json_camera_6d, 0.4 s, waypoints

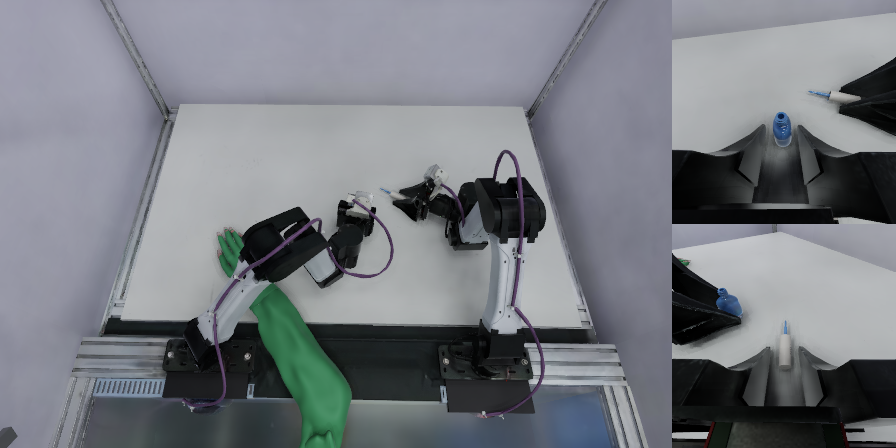R 179 -75 1094, -86 -42 30, 51 -74 43, 40. L 63 -50 1071, 22 -82 52, 97 21 -8, 43. Camera 933, -1 -49 -87
{"right": {"position": [0.179, -0.075, 1.094], "rotation": [-0.044, -0.527, -0.849, 0.511, -0.742, 0.434], "gripper": 0.040}, "left": {"position": [0.063, -0.050, 1.071], "rotation": [0.044, -0.529, -0.847, 0.974, 0.210, -0.080], "gripper": 0.043}}

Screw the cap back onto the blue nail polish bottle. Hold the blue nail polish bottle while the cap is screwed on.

{"right": {"position": [0.179, -0.074, 1.095], "rotation": [-0.044, -0.527, -0.849, 0.511, -0.742, 0.434], "gripper": 0.000}, "left": {"position": [0.064, -0.053, 1.067], "rotation": [0.021, -0.518, -0.855, 0.975, 0.201, -0.097], "gripper": 0.000}}
